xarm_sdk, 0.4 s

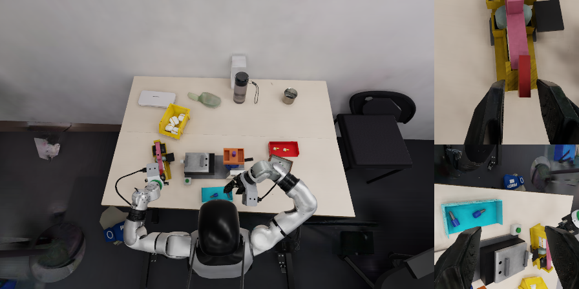R 175 -48 235, -26 57 -78, 0 81 59, 56. L 299 269 90, 64 7 -76, 10 -99 0, 28. Camera 2 0 1058, 41 0 -91, -4 -100 -2
right.set_servo_cartesian([175.5, -47.9, 234.6, 142.8, -12.0, -170.7])
right.set_gripper_position(580)
left.set_servo_cartesian([299.2, 268.9, 89.8, -179.9, -40.2, 5.7])
left.set_gripper_position(286)

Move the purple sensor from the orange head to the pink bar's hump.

right.set_servo_cartesian([174.8, -46.9, 235.7, 142.4, -12.2, -170.3])
right.set_gripper_position(586)
left.set_servo_cartesian([297.3, 267.5, 89.7, -179.7, -39.9, 4.8])
left.set_gripper_position(288)
